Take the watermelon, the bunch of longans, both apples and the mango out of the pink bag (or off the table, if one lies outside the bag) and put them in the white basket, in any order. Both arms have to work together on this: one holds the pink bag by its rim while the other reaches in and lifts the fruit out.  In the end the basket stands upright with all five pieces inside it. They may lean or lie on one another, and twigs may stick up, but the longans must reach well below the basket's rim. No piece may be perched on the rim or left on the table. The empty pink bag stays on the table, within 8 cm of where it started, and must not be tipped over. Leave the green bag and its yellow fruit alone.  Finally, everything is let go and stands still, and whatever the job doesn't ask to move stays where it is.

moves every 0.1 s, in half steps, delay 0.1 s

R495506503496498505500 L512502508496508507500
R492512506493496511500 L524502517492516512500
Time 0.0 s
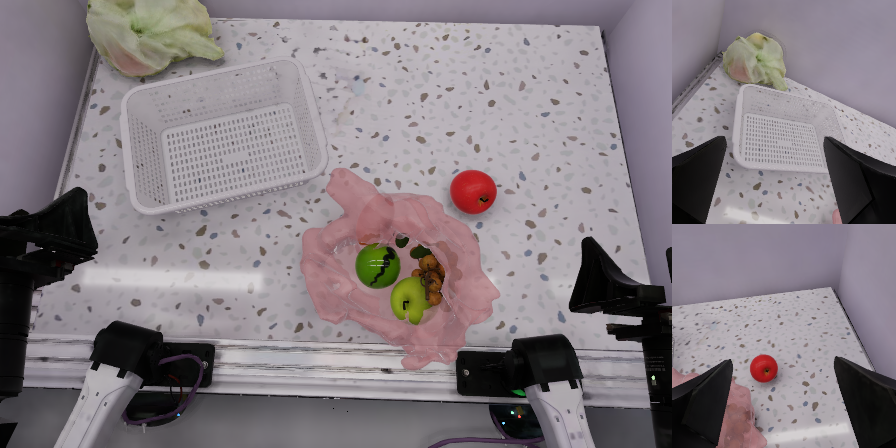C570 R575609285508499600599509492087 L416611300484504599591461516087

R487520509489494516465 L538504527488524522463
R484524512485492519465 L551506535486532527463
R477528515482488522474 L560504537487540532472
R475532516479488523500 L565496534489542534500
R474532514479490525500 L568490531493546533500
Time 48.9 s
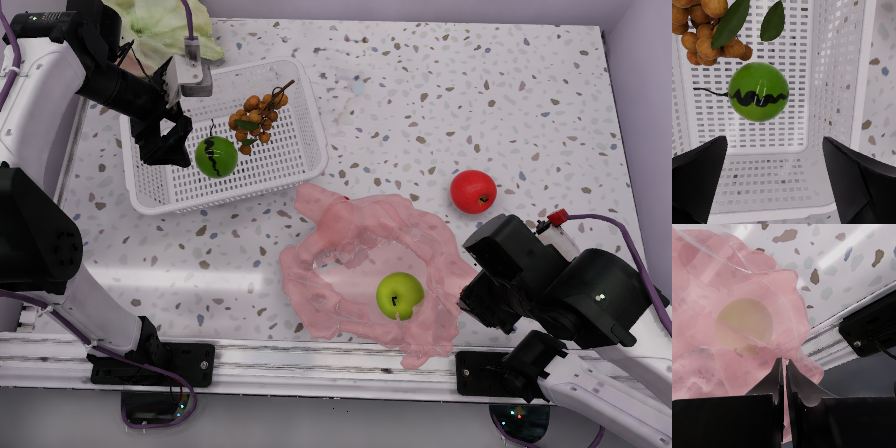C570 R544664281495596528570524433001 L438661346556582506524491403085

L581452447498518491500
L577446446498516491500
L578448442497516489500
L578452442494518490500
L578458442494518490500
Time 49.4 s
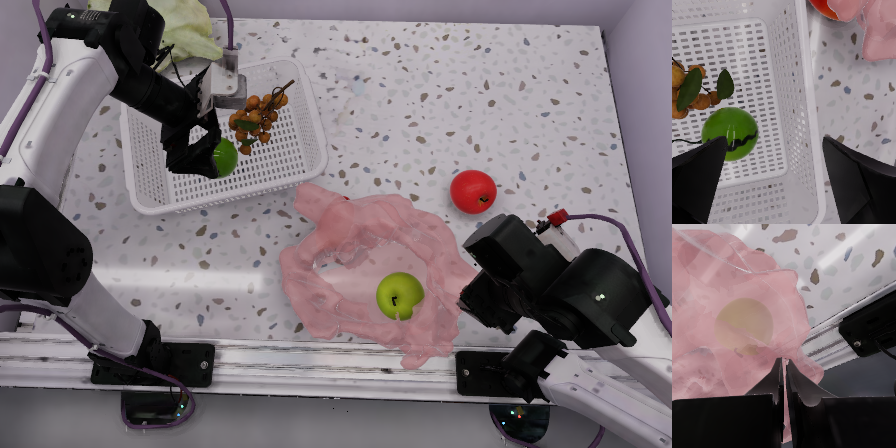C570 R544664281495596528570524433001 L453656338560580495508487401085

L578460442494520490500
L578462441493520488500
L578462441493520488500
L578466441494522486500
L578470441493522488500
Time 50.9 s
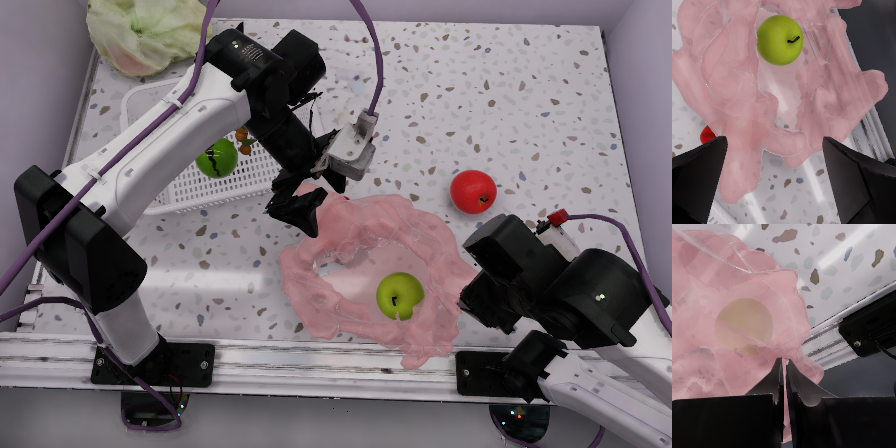C570 R544664281495596528570524433001 L497650309560565453457477413085

L583516454491524487500
L583518454492522485500
L582522456494522484500
L582524456494522484500
L580530458494522484500
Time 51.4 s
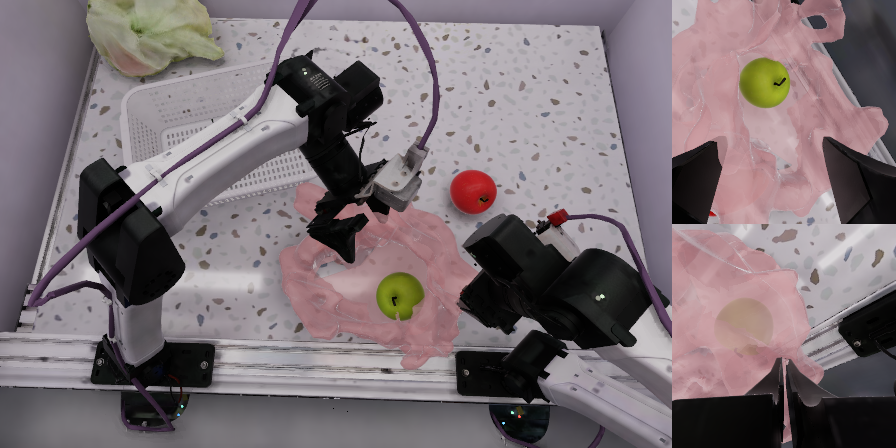C570 R544664281495596528570524433001 L512655299555558439442474423085

L579536459496520484500
L555526472497514487500
L546530475497512489500
L540528482499510487500
L540532484499510489500
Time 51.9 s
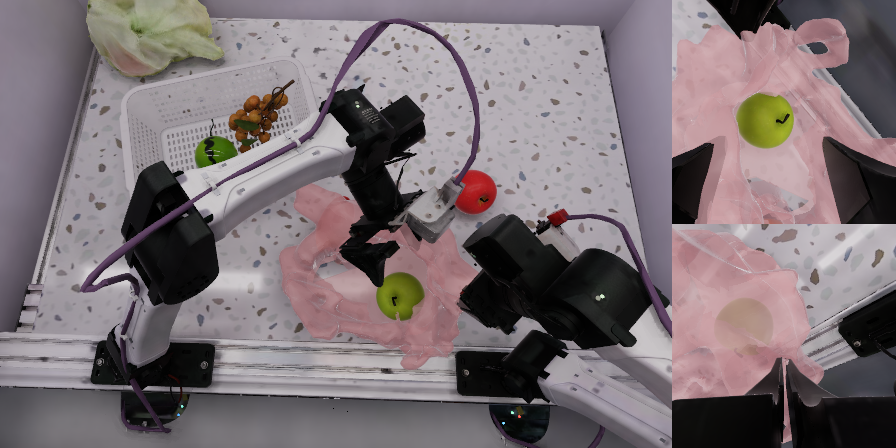C570 R544664281495596528570524433001 L522661292550553432433474430085

L533526486499508489500
L523528485498508491500
L518524488500506492500
L511524489500506494500
L508530488497506495500
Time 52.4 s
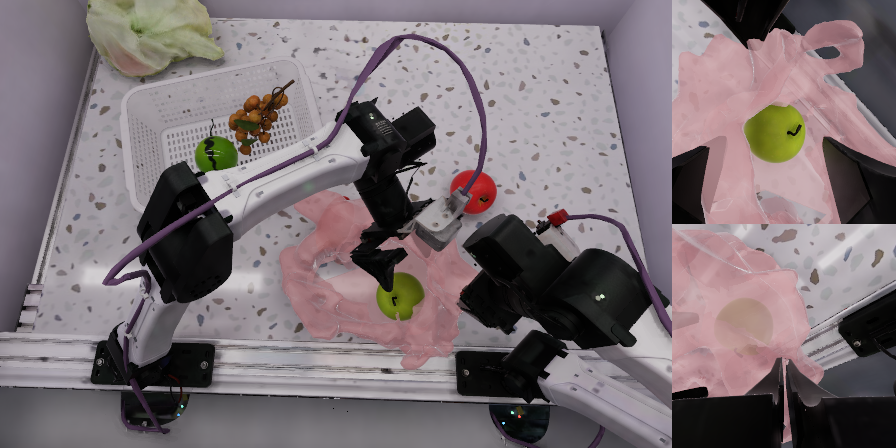C570 R544664281495596528570524433001 L526665292550552431430478432085

L504536486496504499500
L502538484496504499500
L502536484
L504530485
L504524486
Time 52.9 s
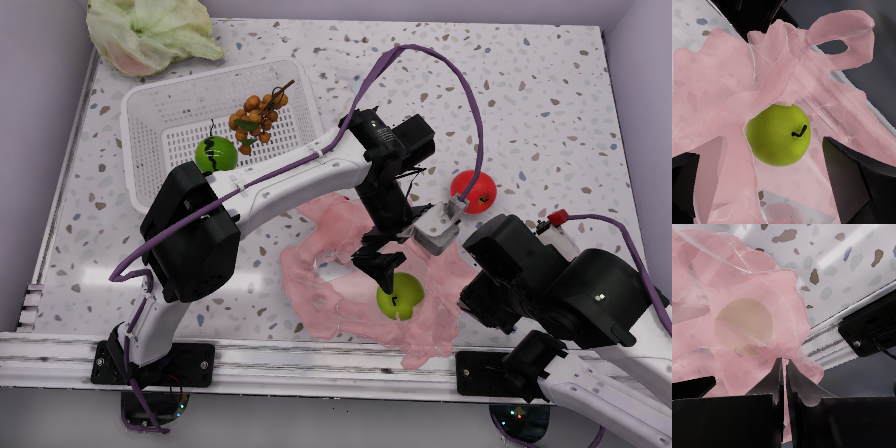C570 R544664281495596528570524433001 L526669291550551430429478433085

L503518488
L503514488
L501514488
L499514487
L499514487
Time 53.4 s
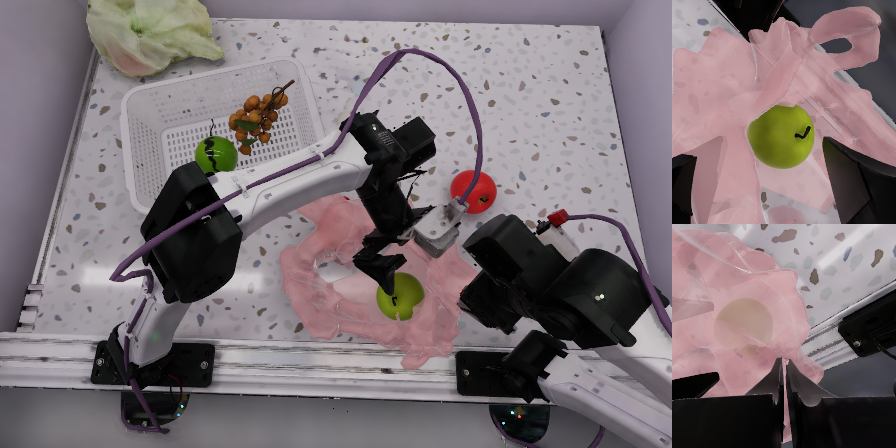C570 R545664281495596528570524433001 L527670291550551430428479433085

L499512489
L500506494
hold
hold
hold
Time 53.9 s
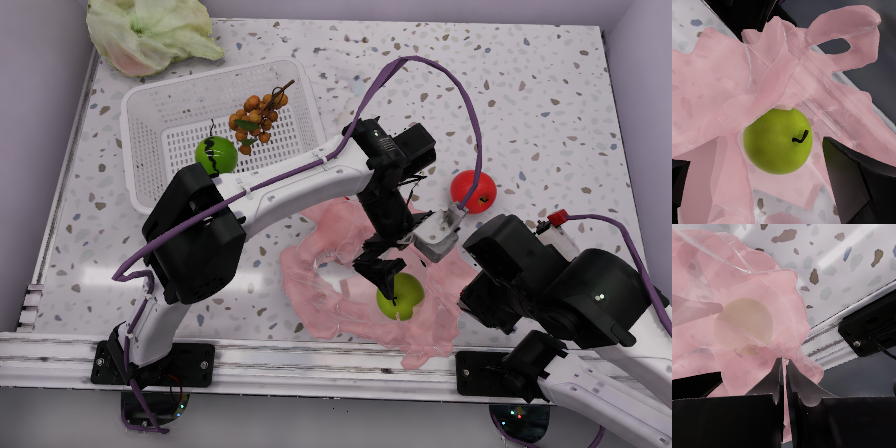C570 R545664281495596528570524433001 L527671289549550429428478434085

hold
L498522493
L497544487
L496554484
L502548486
L508534494504500495500
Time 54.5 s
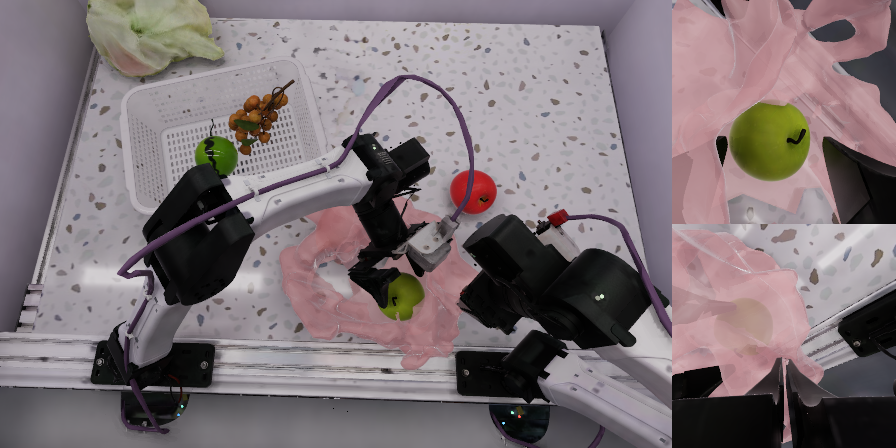C570 R545664281495596528570523433001 L524680286548550428428474435085

L509530496504500495500
L509528498504500495500
L505532495
L504536493
L504536493
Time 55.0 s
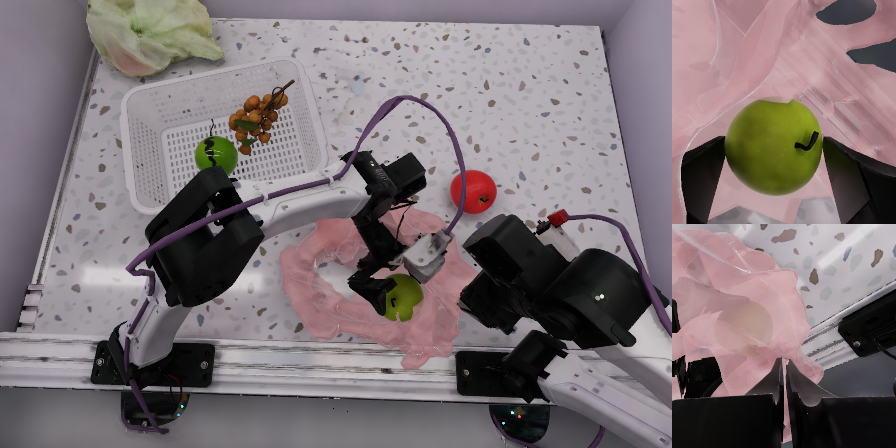C570 R545664281495596528570523433001 L525685285548550428427476435085

L505524495
L506514500
L507502504
L505498504
L504496501500498500460
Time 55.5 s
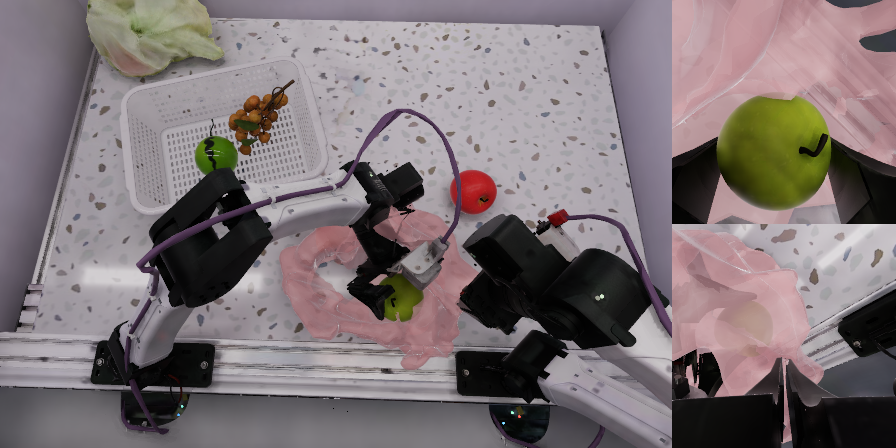C570 R545664281495596528570523433001 L525690284548550428427477435085

L504496501500498500460
L502496501500500500460
L500494500500500500460
L490470508500500500460
L480444513500500500460
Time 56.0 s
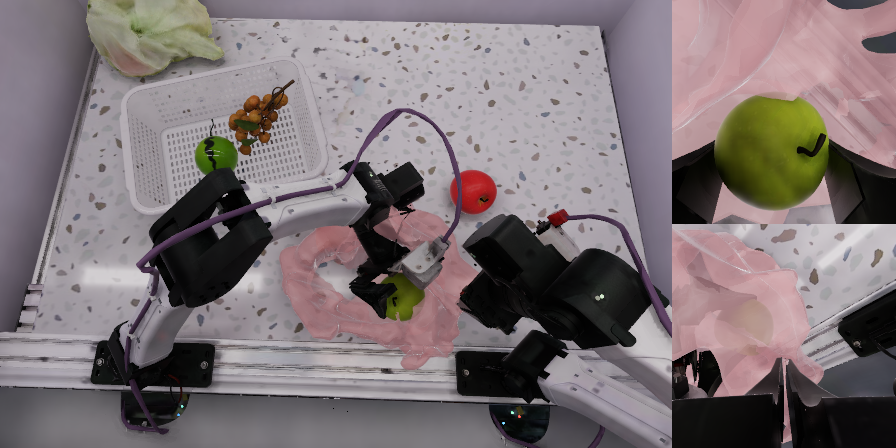C570 R545664281495596528570523433001 L525690284549550428428477435079

L467406522502498501490
L461368531506496500490
L451340545513490497490
L461366537514492495490
L449374536516490502490
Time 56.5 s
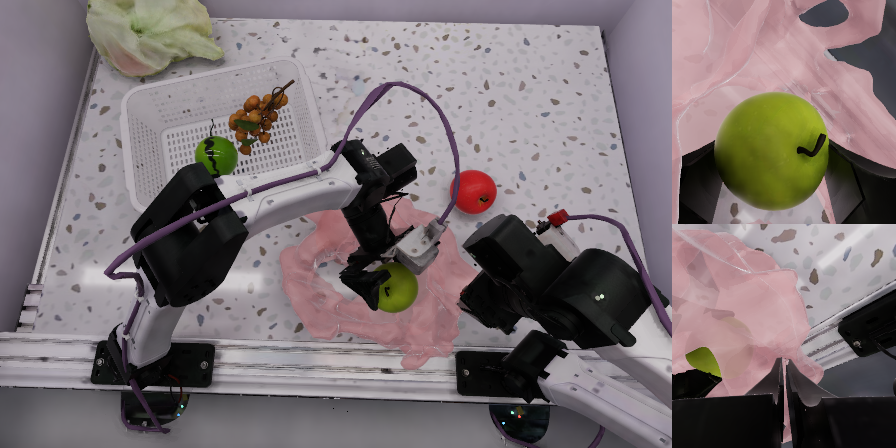C570 R545664281495596528570523433001 L519674288551550430431475432079

L436400536516488509490
L421408545517484515490
L433426540518488511490
L455442529517492507490
L474466514514500504490
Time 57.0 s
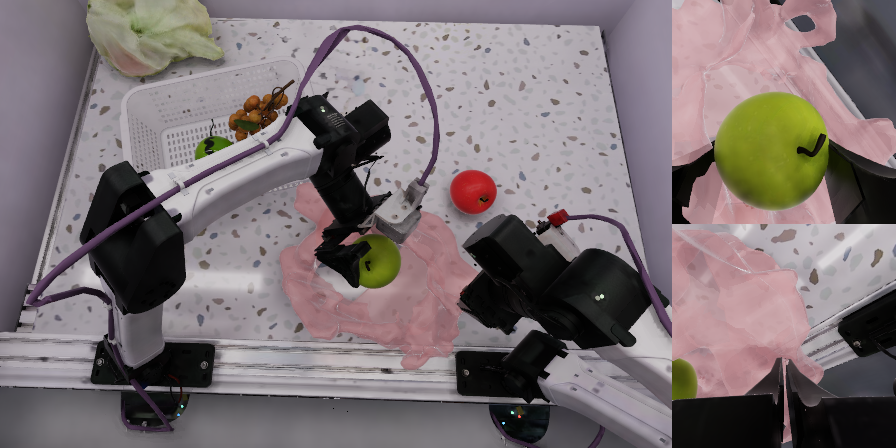C570 R545664281495596528570523433001 L511662293554554435438473426079

L481480507512502503490
L486480506512502501490
L489480509513502499490
L492480508513502497490
L494482507509502496490
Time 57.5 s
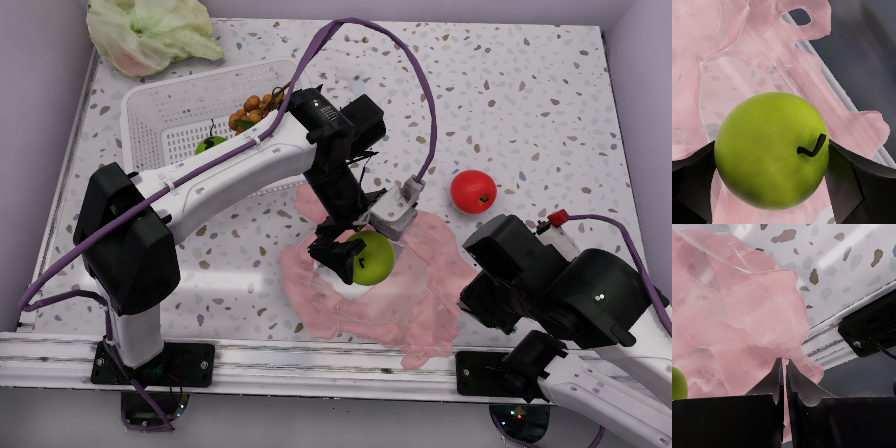C570 R545664281495596528570523433001 L509660294552557436438474426079

L496486505507500498490
L499494504
L499502504
L501504502
L502504501
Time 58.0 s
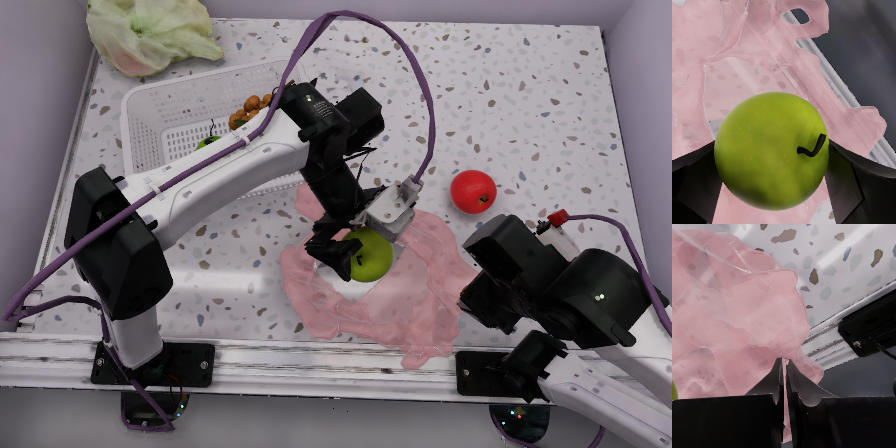C570 R545664281495596528570523433001 L509658294552559438437477425079

L502504501
hold
hold
hold
hold
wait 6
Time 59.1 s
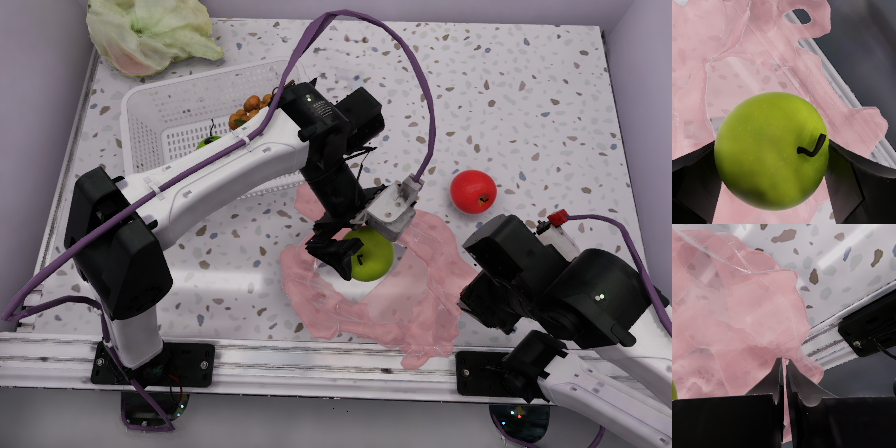C570 R545664281495596528570523433001 L509658294553559439438478425079

hold
L478490513501498502490
L456476525503494505490
L434468536504492507490
L419458540508492508490
L415452539515494504490
L412450534521494499490
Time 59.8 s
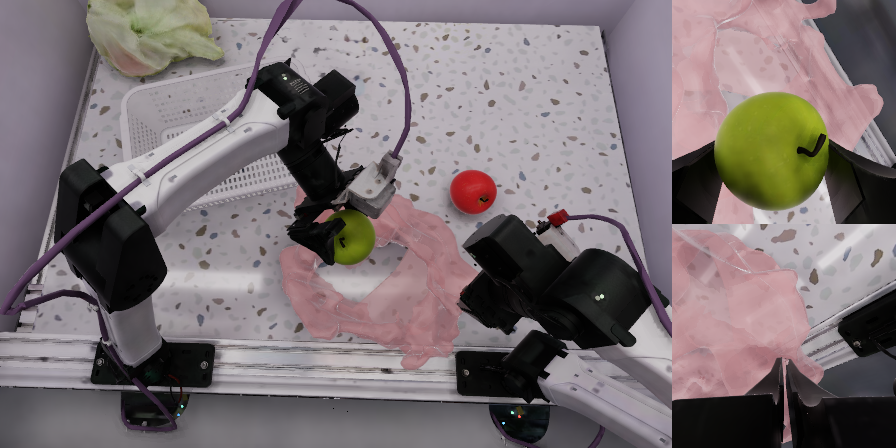C570 R545664281495596528570523433001 L499656302555561443445475420079

L411456532523494498490
L409464531525494499490
L405480528521492506490
L405490530520492510490
L407498531519490514490
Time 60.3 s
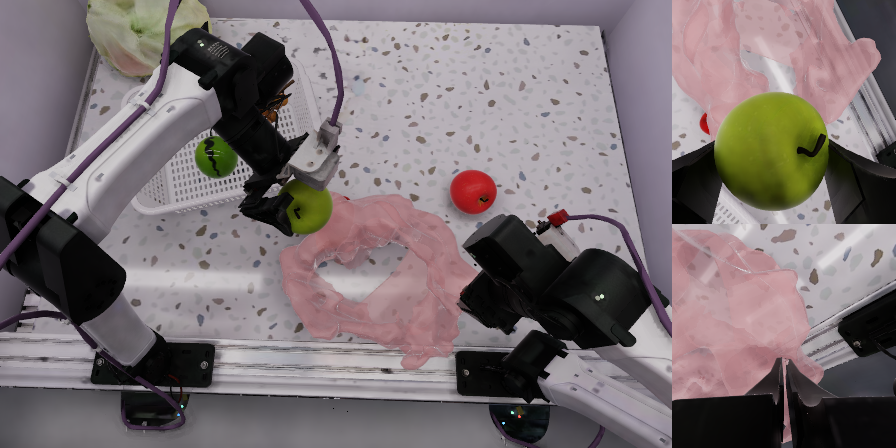C570 R545664281495596528570523433001 L485649311562566457453487413079

L407500531518490517490
L405504530515488521490
L405506530512488524490
L405512530510486525490
L405514530509486527490
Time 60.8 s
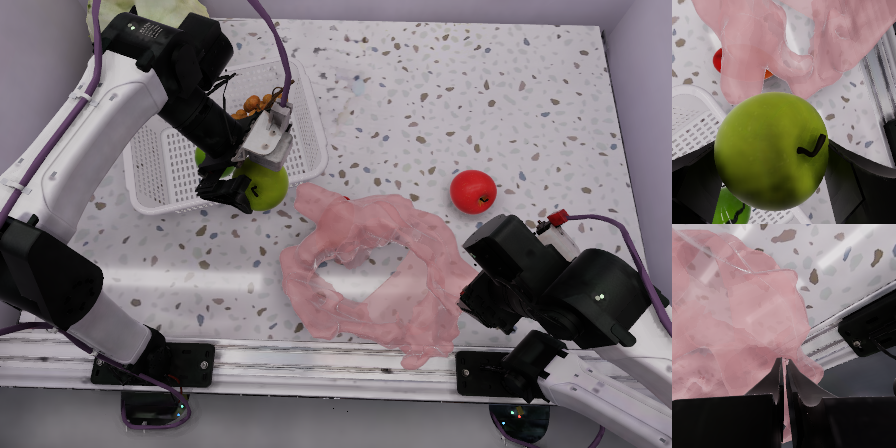C570 R545664281495596528570523433001 L467649321560575473467493406079

R501500502500498500499 L405516530509486529490
R503500503500496500499 L405518528509486529490
R507500506500494500499 L407522529506486531490
R509500505500490500499 L407526531504486532490
R511500505500486500499 L410532533499488533490
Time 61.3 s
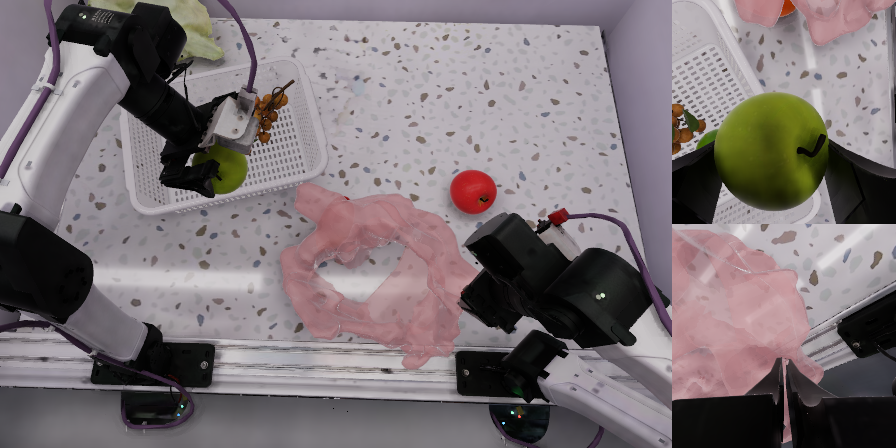C570 R545664281495596528571523433001 L453651328553583483480493402079

R511500505500484500499 L411538538497488532490
R509502505498482499499 L412548540494488531490
R509502505498480501499 L413552545492488531490
R507502504498478501499 L417554546492488529490
R507500504499478502499 L421556547490488528490
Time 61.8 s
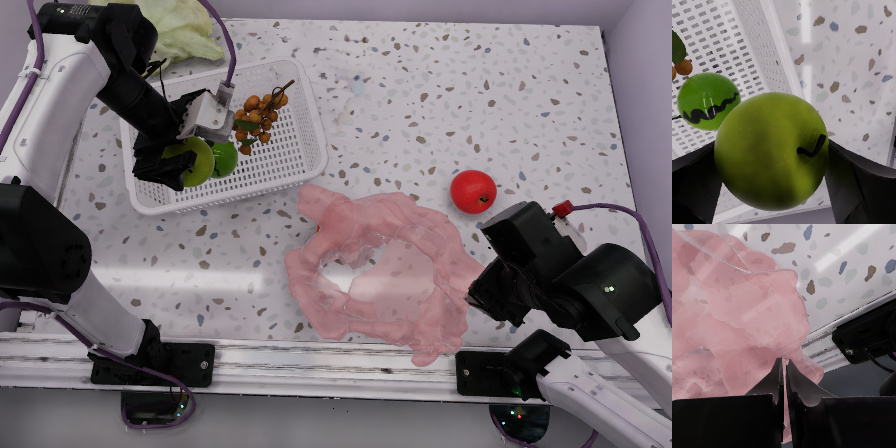C570 R548664283494596528573523436001 L437659334541590485492487401079

R505502504499478502499 L427564540489490526490
R505502504499476502499 L432568537487490525490
R503502503499478502499 L444578530490492522490
R503502503499478502499 L453584527494492521490
R501500502499480502499 L468588518498496516490
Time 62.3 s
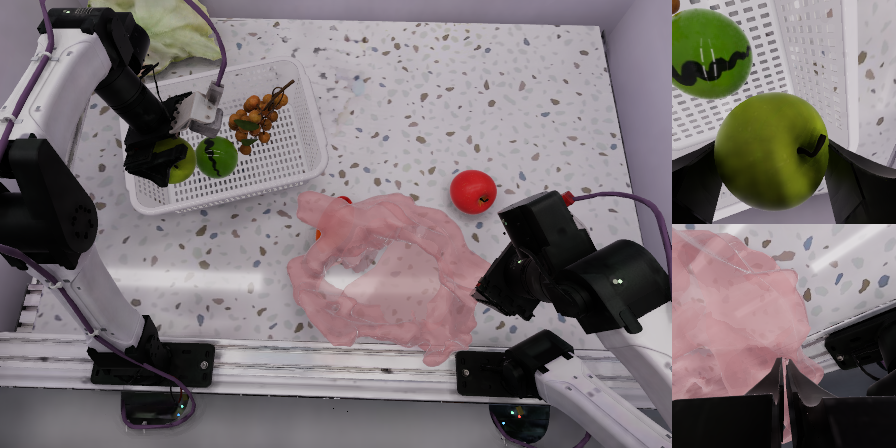C570 R550664284492596527578523442001 L426671341532593481502480402079

R501500502499482502499 L478594504496498514490
R498500501499484502499 L485586502495500509490
R496500501499486502499 L489576503498500508490
R496500501499490502499 L490552506498502508514
R495500503499492502499 L491534502498502506509
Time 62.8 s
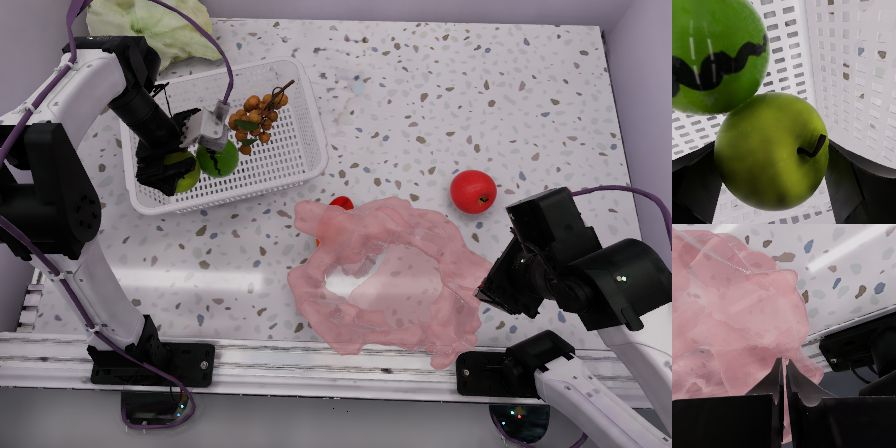C570 R551664284490596527581523447001 L424684342529594482505479402079

R495500503499494502499 L492520500496502505508
R495500503 L491516494494502507500
R496500501 L485490494494502507500
L478464498492502506500
L477436502494498507500
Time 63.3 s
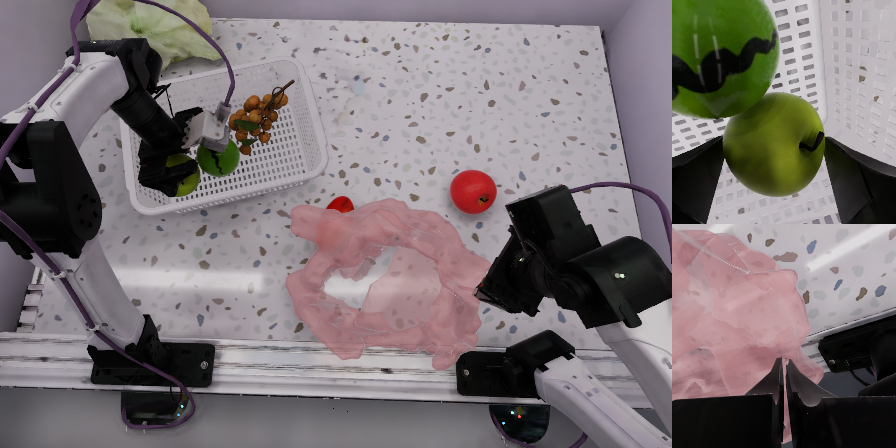C570 R551664284489596526583523449001 L423685343528594483505481402086

L478412504496496507500
L485408494494496509500
L503408480493492511500
L516410471494490513500
L525418468494488513500
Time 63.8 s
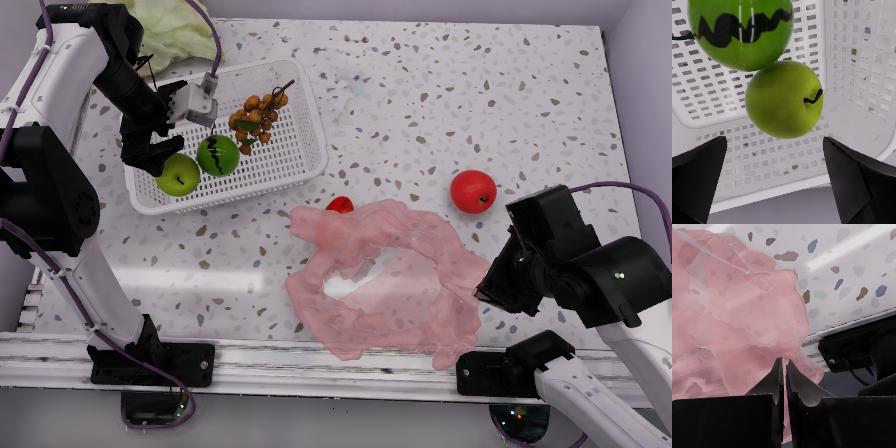C570 R550664284489596526583523449001 L421672347527595487510484402086

L527424470499490512500
L530428475503492511500
L525438476506492510500
L523446477506492510500
L519452482506492508500
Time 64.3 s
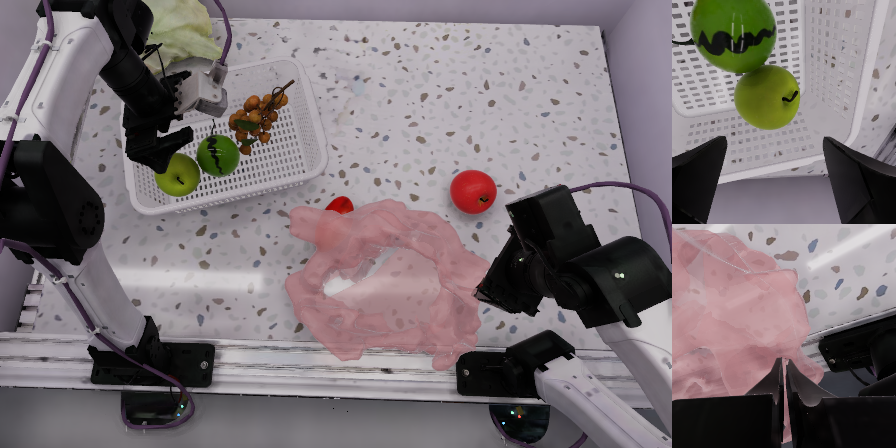C570 R550664284489596526583523450001 L426663344523597488517484403086

L516458486506494508500
L514460487506496508500
L513460489506496508500
L515458490509498506500
L513458491509498506500
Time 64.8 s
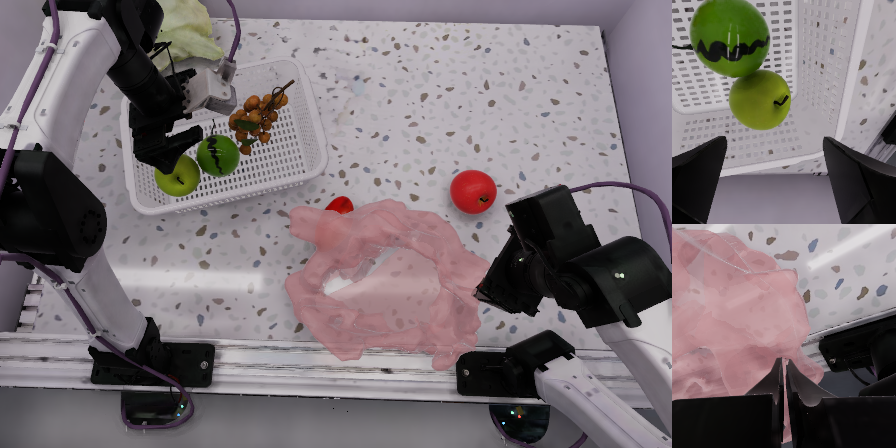C570 R550664284489596526583523449001 L429661343521597489521484403086

L508462492509498506500
L504468493507500506500
L500472494505500504500
L500472494505502504500
L500472494505502504500
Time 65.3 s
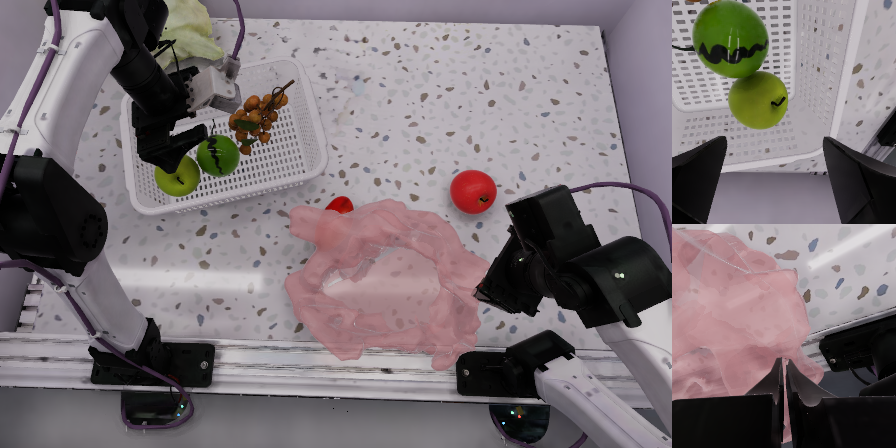C570 R550664284489596526583524449001 L430659342520597490523486404086

L502472494505502504500
L501476496505502504500
L501482496
L499494496
hold
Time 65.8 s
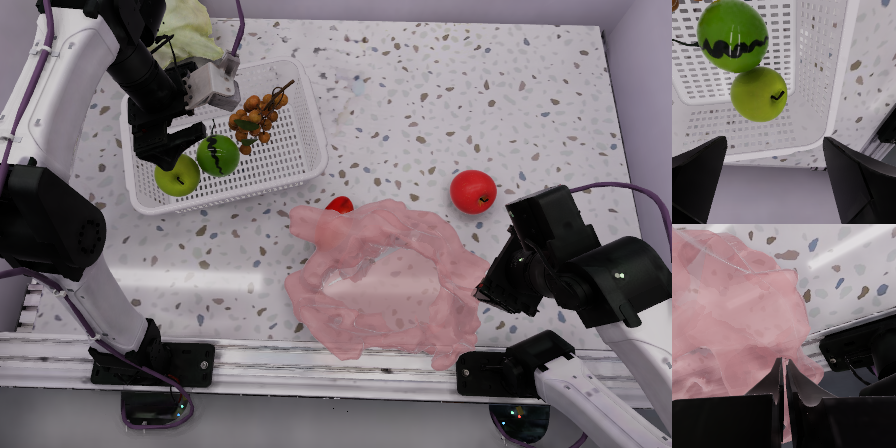C570 R550664284489596526583524449001 L431655342519598493522489403086

L498506501
L499506502
L499506502
L500506500
L500506500
L500504500
L502504501
L502504501
L502504501
L499504502
L500504500
L500504500
L502504501
L500504500
L500504500
L522492496501496502490
L546478490503492503490
L569468482505488505493
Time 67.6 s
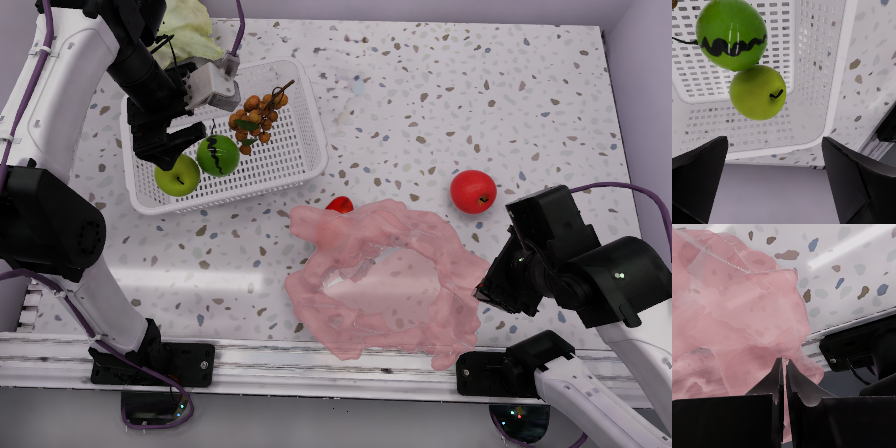C570 R550664284489596526583524449001 L431655341518598493523489403080

L581458478508482508500
L579452478514476510500
L575448477516472511500
L571448474518468509500
L572450478523466508500
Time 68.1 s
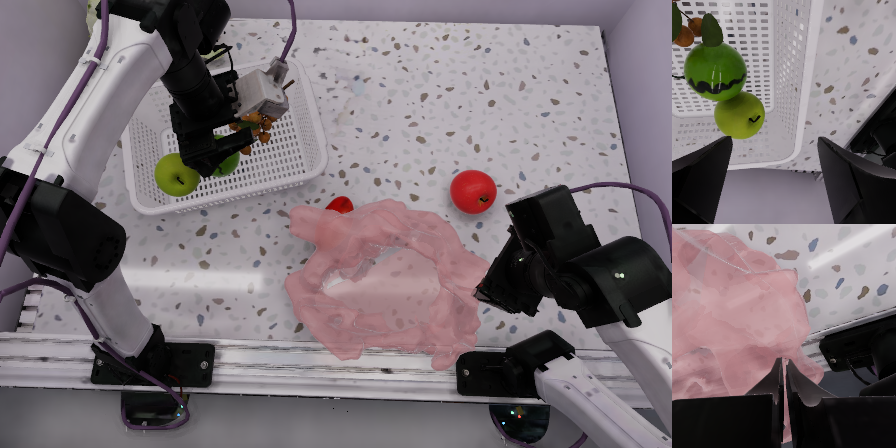C570 R550664284489596526583524449001 L450652336512599495530491405076

L574454479523464508500
L576458481525462509500
L579462484525462507500
L578470486526460505500
L580482489524458504500
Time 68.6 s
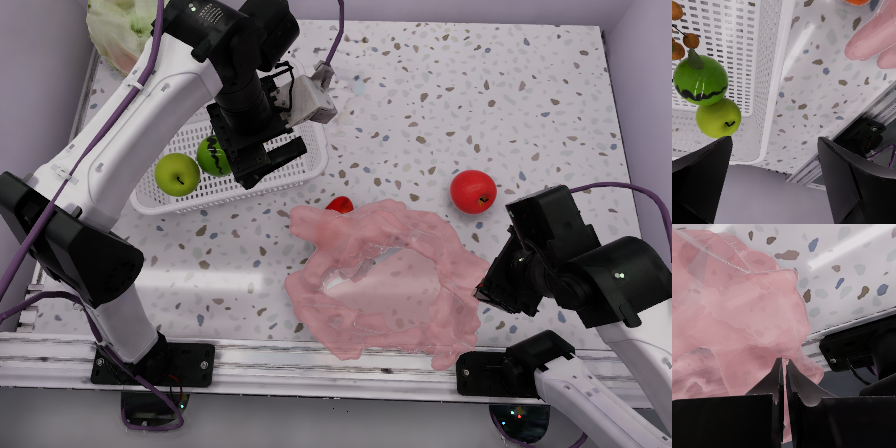C570 R550664284489596526583524449001 L465647328505600505544502410076

L581492491522458504500
L585502494519458505500
L586512497517460507500
L582520495514460508500
L577526492514460510500
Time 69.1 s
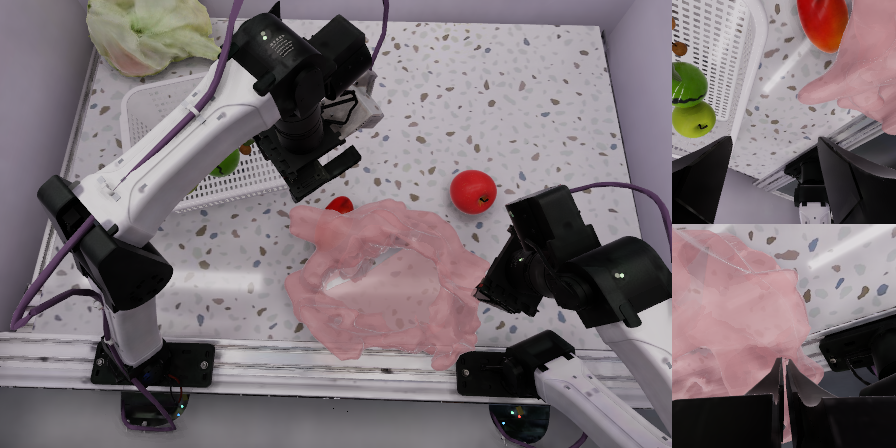C570 R550664284489596526583524449001 L482648324501599514560511420076

L569534490511462511500
L563542488511462511500
L554552492511464511500
L547560496511466511500
L530542504511474507500
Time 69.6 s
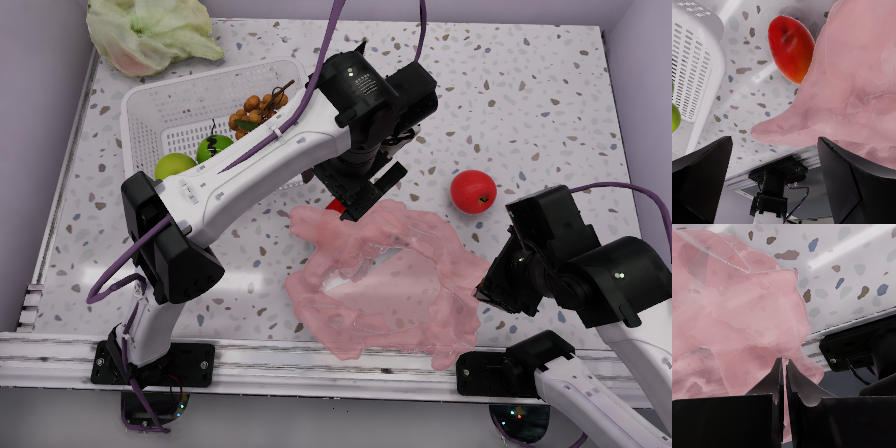C570 R550664284489596526583524449001 L494657319491599515571517431076

L524542511511478505500
L519542515511482505500
L514546516511484507500
L508544515508488508500
L503544513505490512500
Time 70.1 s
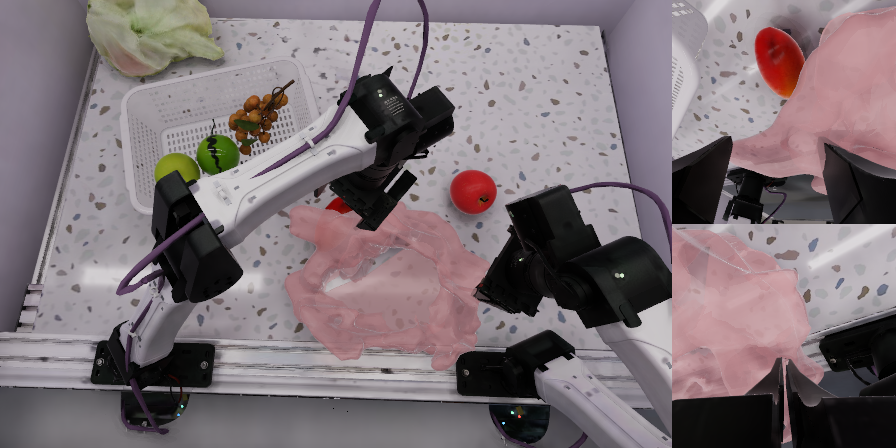C570 R550664284489596526583524449001 L498665318486598515577520440076

L501536513503494511500
L501534513503494511500
L500530515503496511500
L498524514504496509500
L498518514504498507500
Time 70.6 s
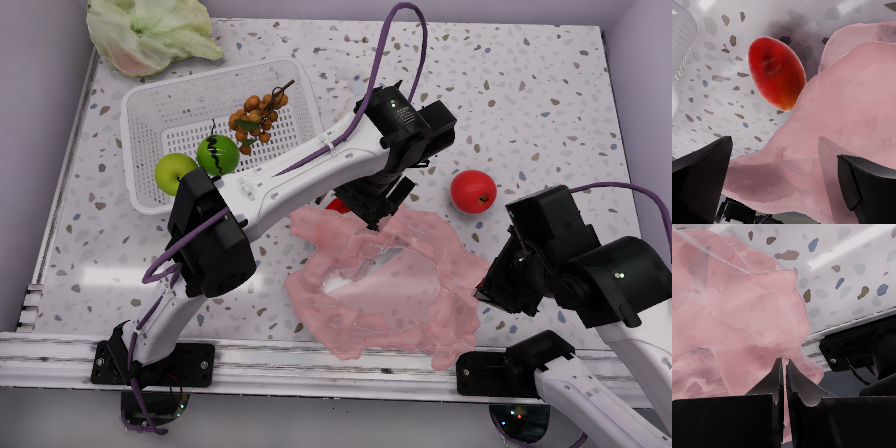C570 R550664284489596526583524449001 L498672319480597512578524442076

L498514514504498507500
L498514514504498507500
L498512514504498507500
L499506512505498505500
L499498512507500504500
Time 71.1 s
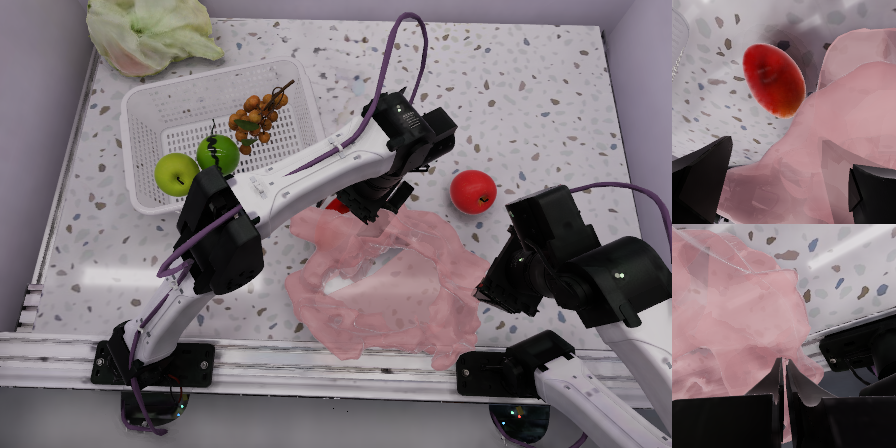C570 R550664284489596526583524449001 L498676319477597510578525443076

L499494512507500504500
L499494512507500504500
L499494512506500502500
L497496510
L496500505
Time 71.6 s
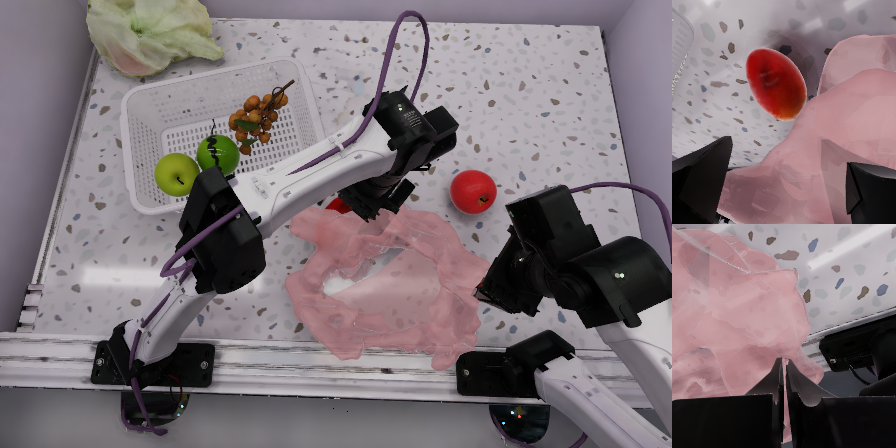C570 R550664284489596526583524449001 L498675320477596512578526443076

hold
hold
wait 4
L498520499499496502500
L496540499499492502500
L492552500499492502500
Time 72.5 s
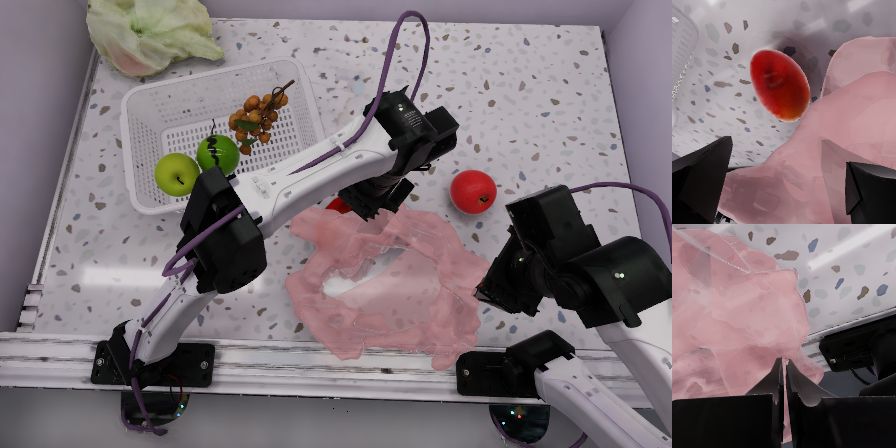C570 R550664284489596526583523449001 L498676320475596513578528444076

L489562503499492502500
L492554508501494498500
L496546515504494495500
L495542517504496495500
L493540517504496495500
